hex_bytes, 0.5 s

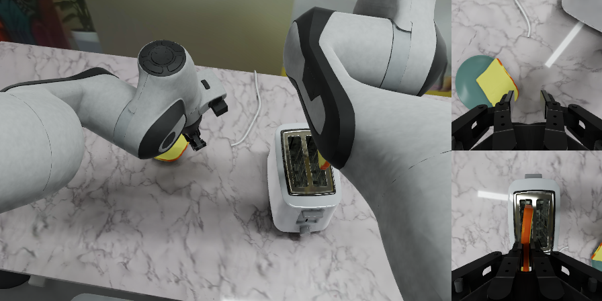R 209 605 411, -3 100 -1, -100 -3 -2, 7. L -80 736 463, 4 98 21, 51 16 -85, 36. Camera 931, 0 87 50, 100 0 0

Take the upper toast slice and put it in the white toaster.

7FB7FA7FE800800800FFF79282F909C386D37BE946
